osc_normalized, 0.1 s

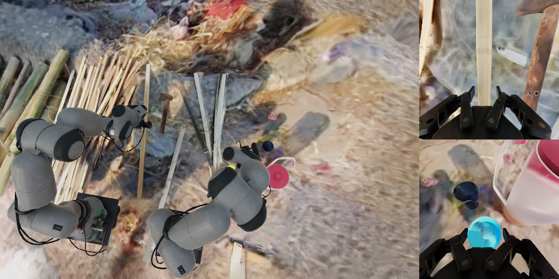R 446 -588 105, 14 -49 -86, -94 -35 5, 89. L 535 122 92, 8 -7 -99, 16 -98 8, 61. Camera 201 -361 1450, 23 4 -97, 17 -98 0

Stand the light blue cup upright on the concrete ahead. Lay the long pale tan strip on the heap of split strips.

[0.001, -0.002, -0.001, 0.000, 0.000, 0.000, -0.91, 0.009, -0.004, -0.002, -0.003, 0.003, 0.008, -0.27]
